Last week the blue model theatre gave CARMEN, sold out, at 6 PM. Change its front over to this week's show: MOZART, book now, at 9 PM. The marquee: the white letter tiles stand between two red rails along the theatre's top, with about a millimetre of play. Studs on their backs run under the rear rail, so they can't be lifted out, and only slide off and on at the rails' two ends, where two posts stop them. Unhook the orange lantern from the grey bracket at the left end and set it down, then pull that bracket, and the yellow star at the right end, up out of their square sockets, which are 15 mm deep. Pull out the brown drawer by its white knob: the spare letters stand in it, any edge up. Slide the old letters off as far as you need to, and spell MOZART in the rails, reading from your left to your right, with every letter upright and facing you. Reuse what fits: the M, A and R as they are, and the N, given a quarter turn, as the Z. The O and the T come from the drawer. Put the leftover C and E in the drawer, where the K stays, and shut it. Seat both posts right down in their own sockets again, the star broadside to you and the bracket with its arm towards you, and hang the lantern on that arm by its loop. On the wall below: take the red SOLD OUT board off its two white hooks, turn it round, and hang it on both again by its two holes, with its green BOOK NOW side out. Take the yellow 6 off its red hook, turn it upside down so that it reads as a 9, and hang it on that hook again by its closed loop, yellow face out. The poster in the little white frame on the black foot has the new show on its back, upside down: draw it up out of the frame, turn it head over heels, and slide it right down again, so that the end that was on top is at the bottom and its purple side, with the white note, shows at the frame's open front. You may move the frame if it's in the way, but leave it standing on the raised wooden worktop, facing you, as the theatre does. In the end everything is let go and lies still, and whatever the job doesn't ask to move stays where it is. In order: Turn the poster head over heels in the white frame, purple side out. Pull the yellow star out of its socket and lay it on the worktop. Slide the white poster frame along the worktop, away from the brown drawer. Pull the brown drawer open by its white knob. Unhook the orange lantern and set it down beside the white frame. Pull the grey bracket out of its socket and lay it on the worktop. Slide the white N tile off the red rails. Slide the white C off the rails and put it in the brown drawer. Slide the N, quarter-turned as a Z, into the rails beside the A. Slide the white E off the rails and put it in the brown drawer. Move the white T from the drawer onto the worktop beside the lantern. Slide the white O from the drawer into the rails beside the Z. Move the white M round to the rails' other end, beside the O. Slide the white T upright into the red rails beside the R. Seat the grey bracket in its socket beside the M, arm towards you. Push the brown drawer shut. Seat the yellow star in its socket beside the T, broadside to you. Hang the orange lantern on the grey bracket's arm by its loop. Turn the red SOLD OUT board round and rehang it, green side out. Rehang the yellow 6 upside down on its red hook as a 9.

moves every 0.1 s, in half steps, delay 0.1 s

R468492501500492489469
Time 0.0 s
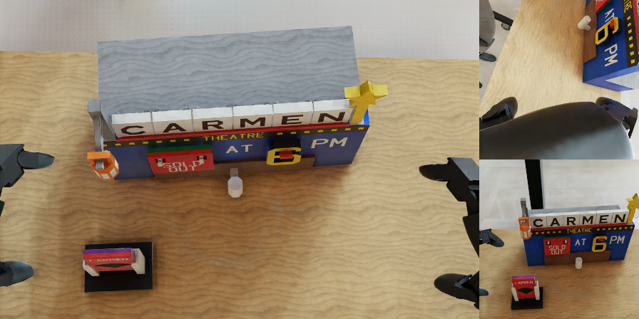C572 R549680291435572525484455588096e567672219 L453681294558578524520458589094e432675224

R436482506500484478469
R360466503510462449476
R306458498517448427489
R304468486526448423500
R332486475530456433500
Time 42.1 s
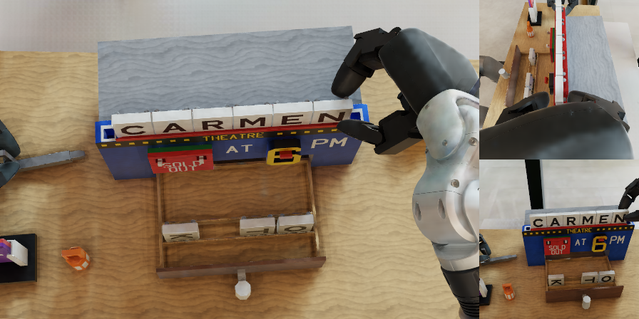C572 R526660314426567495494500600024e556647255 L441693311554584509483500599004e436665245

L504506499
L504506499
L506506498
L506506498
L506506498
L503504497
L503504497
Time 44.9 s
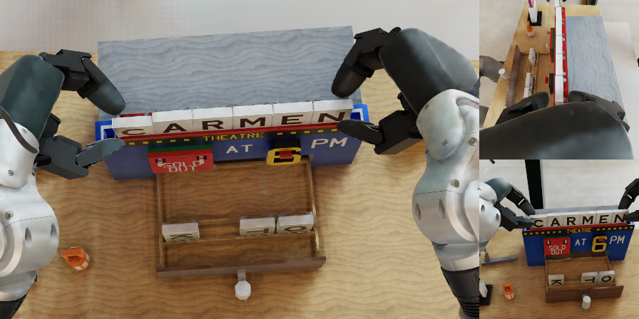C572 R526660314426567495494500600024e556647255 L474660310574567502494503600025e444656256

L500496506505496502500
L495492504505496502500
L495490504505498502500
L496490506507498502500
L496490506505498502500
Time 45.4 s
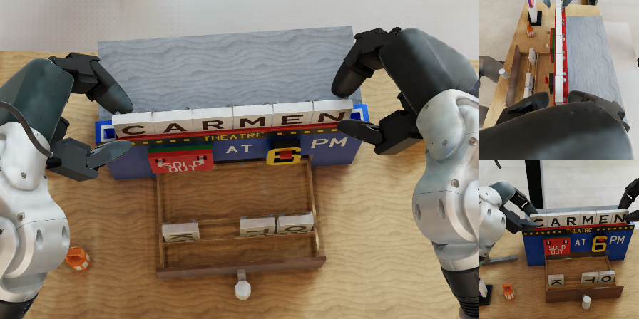C572 R526660314426567495494500600024e556647255 L475662310574567503494503600025e445657256

L496490506505498502500
L497492503
L498496501
hold
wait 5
R500500500500500500474 L500500500500500500474
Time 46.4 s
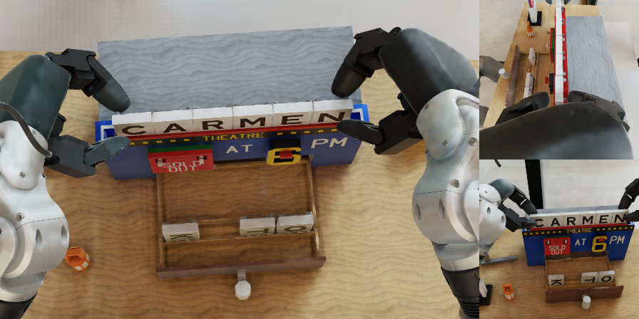C572 R526660314426567495494500600024e556647255 L475660310573568505493501600025e445657256

R500500500500500500474 L500500500500500500474
R500500500500500500483 L500500500500500500482
R500500500500500500491 L500500500500500500492
R500500500500500500491 L500500500500500500492
R500500500500500500491 L500500500500500500492
R504498500
R511494500
R524494501
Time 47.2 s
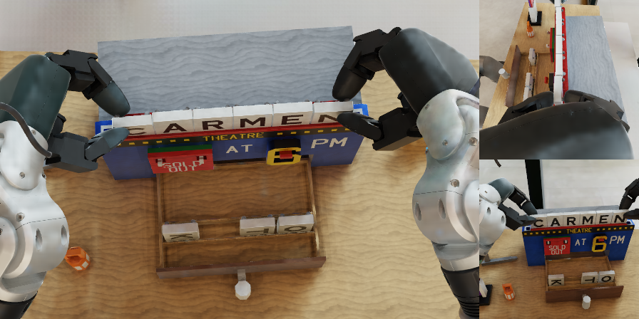C572 R527660314426568495494500600013e557647255 L475660310573568505493501600012e445657256

R537496503
R545496504
R548496503
R551494504
R553492503
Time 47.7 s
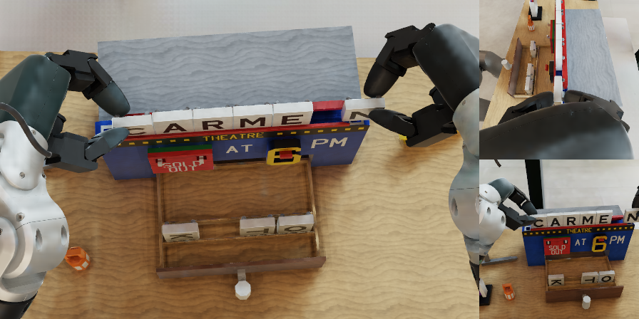C572 R535660315427568495494500600013e559646254 L475660310573568505493501600012e445657256

R535498502
R515496501
hold
hold
hold
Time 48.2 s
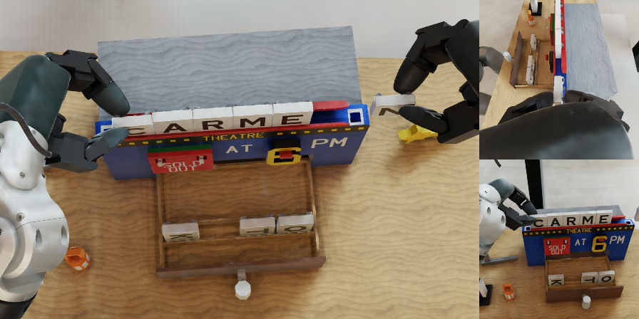C572 R540659316427568495494500600013e560645253 L475660310573568505493501600012e445657256

hold
L496498500
L489496500
L469496497
L452494497
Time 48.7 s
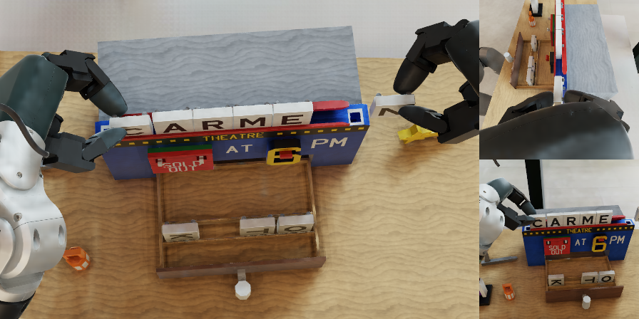C572 R540659315427568495494500600013e560645253 L473660310573569505493501600012e444656256

L434490495503502501492
L431488492505506502492
L453478488517514515492
L495478481521528526492
L533480474530540538492
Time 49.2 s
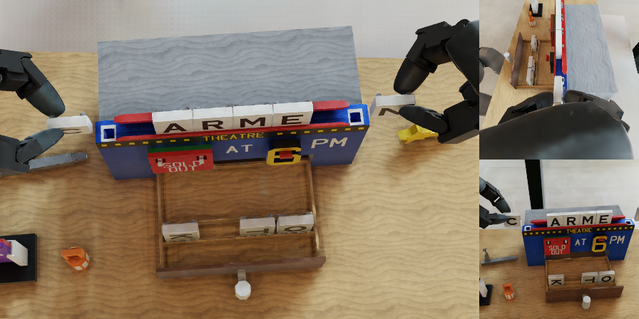C572 R540659315427568495494500600013e560645253 L461657309568573507496494600011e436655252

L544484470535546546492
L555490470538548549492
L561494470538550549492
L574504469542556552492
L584510468546560557492
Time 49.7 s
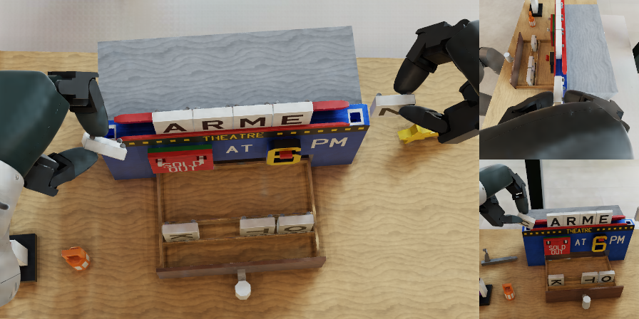C572 R540659315427568495494500600013e560645253 L471653303543590510535473590011e435654250

L595520468553566561492
L602528469557570564492
L592540477553566561492
L579544487549560556492
L557552497546552553492
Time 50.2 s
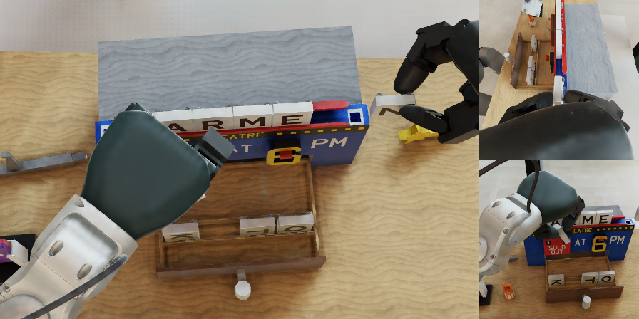C572 R540659315427568495494500600013e560645253 L491657297512593535584472547011e437654253

L547556505546548553492
L530560512542542548492
L519560516538536543492
L505564518525524531492
L500564517516514520492
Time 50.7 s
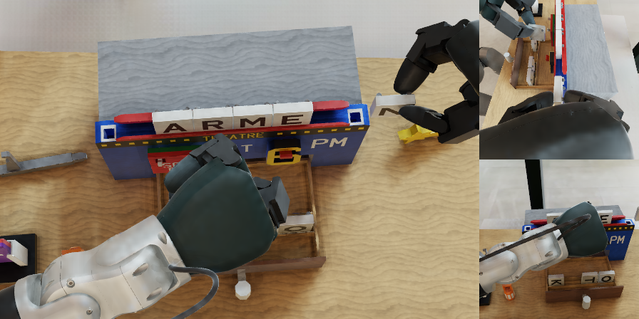C572 R540659315427568495494500600013e560645253 L499668299497578563599495510011e440654255

L497568514505504507492
L498572511497498499492
L499560509496496495492
L497546510
L497536508
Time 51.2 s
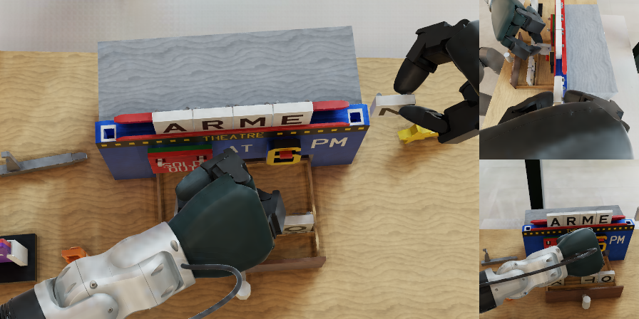C572 R540659315427568495494500600013e560645253 L499682301496575566600500506011e442659254

L498534507
L501522504
L501512502
L500506500
L500504500
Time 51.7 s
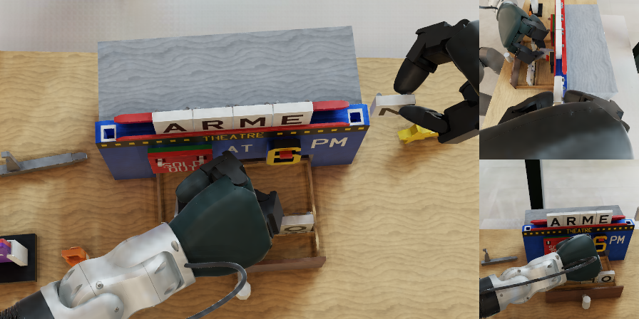C572 R540659315427568495494500600013e560645253 L499686302495575566600500506011e443661253

L500504500
L500504500
hold
hold
hold
hold
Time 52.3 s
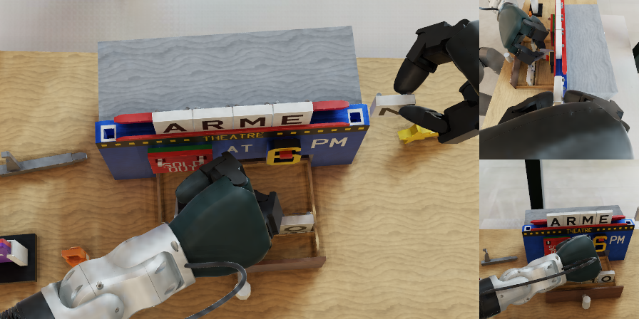C572 R540659315427568495494500600013e560645253 L499687302495575566600500507011e443661253

hold
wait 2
L500500500500500500514
L500500500500500500514
L501484497500500500511
L501466497498500501508
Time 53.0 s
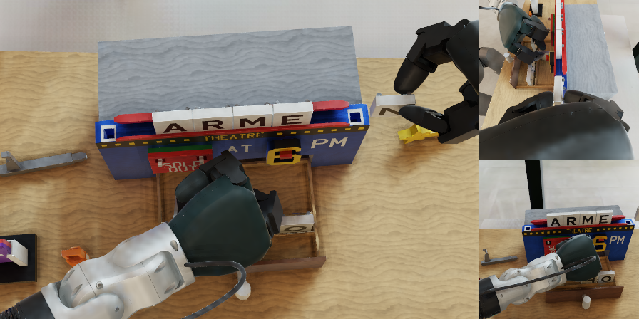C572 R540659315427568495494500600013e560645253 L499686302496575565600499507014e442661253

L501434491498502501506
L501412485499502498505
L490408469486500475505
L482412460474500454505
R487484494512496508491 L475422458464500435500
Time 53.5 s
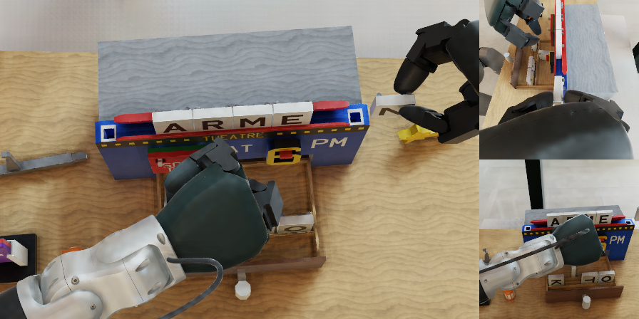C572 R540659315427568495494500600013e561646253 L497672299501579562599492509016e439656253

R476468488524490517491 L476428460460500425500
R435436470554482535491 L479432467459498422500
R402412456578478551491 L482430475460498423500
R376400439588478560491 L486430482462500425500
R370396430588482562491 L485432484461500427500
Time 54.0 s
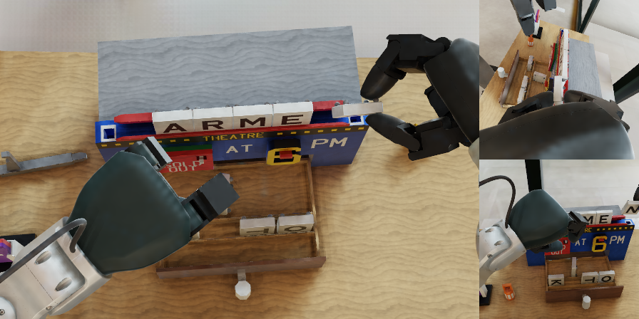C572 R528651310414550505487468594013e563654248 L492658292544582537582446521017e431657245

R388410425577492556491 L488434492461498427500
R405422425567498551491 L490434495459498428500
R445448446545502532491 L494436502459500428500
R472470466524502517491 L496438506460500430500
R492494486508502503491 L500440511461500432500
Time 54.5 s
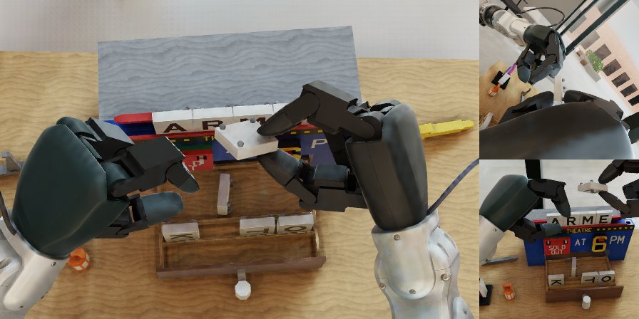C572 R507634297402510515503426567013e554670245 L490645291582554517543421543017e431661243

R495504493 L502444516459498432500
R497508499 L504454516466500445500
R498508501 L506462515475500456500
R498508501 L506476510485500473500
R497508499 L505486509489500483500
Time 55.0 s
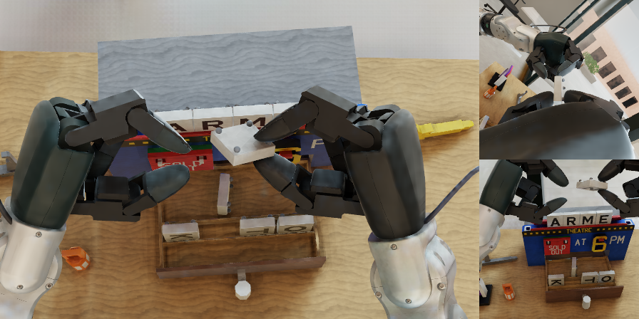C572 R507633296402508515504425565013e554670244 L491635294598519509509422562017e437666246

R500508500 L503494503495500493500
R499504498 L502496499
hold
L503500497
L506500498
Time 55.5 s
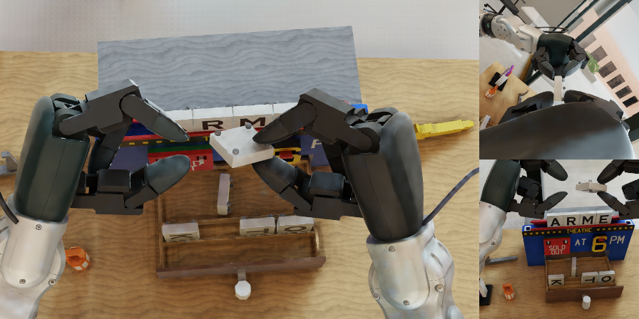C572 R507634296402509515504425566013e554671244 L491633296599511509502425566017e438666247

L506500498
L506500498
L504502499
hold
hold
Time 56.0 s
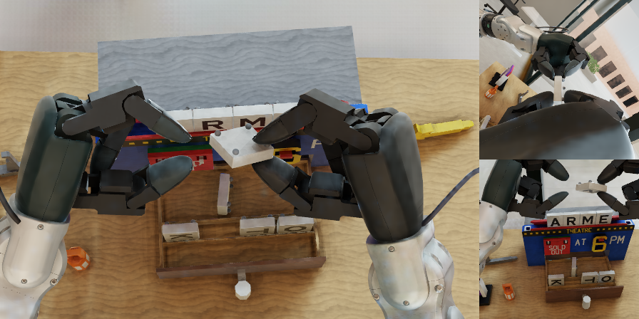C572 R507634296402509515504425566013e553671244 L491633296599511508503425566017e439666247

hold
hold
L518502502503508501508
L537504503507516502508
L547508505504514500507
L546510504503506501506
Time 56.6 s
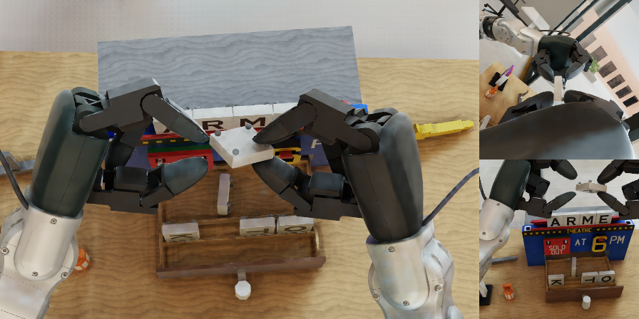C572 R507634296402509515504425566013e553671244 L494632295599511503506424564019e440666248

L529508502501502502505
L513506501
L501504504
hold
hold
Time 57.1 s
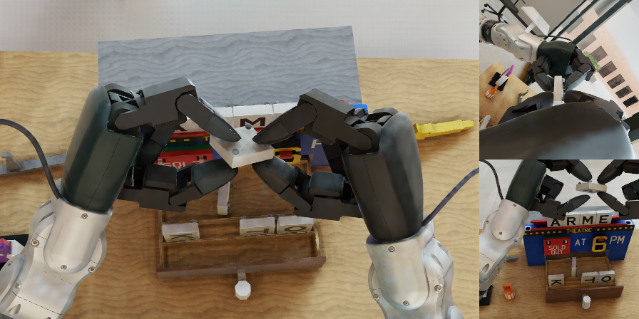C572 R507634296402509515504425566013e553671244 L500634296599512500509423563021e444666250

hold
hold
L500500500500500500478
L500500500500500500478
L500500500500500500486
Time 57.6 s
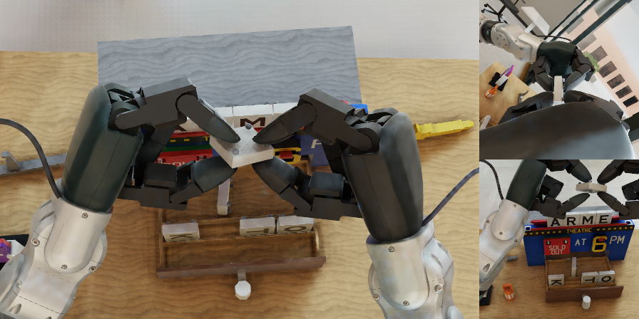C572 R507634296402509515504425566013e553671244 L500634296599512500509423563016e444666250

L500500500500500500495
L500500500500500500495
L500500500500500500495
R501500502500500500520
R501500502500500500520
R529498497500500500517
R555494492500500500510
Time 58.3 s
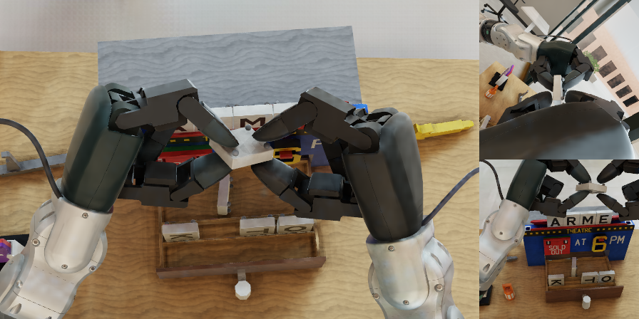C572 R507634296402509516504425566017e553671244 L500634296599512500509423563009e444666250

R569494490491498493508
R565494492484496487506
R557516521462500468505 L485508512490492513495
R550540547442504456505 L471518524482486526495
R540568577427512451500 L427536543460472552495
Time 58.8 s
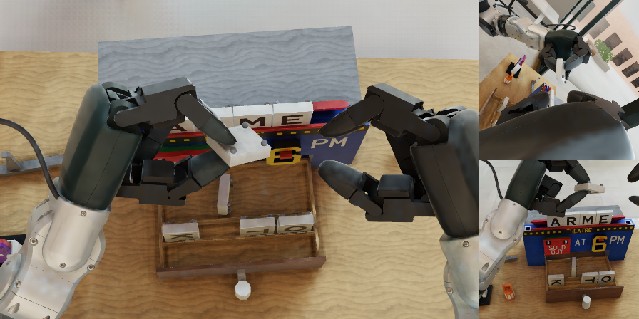C572 R520635297404525515495434575023e561665242 L499635297599517503511425565009e442664250

R532594588422518453500 L393548556446460566495
R520598585424522454500 L371552554439452569495
R515592571430522456500 L374556545438450562495
R504570544443518464500 L386558531442452557495
R500554522454516470500 L394556526446452553495
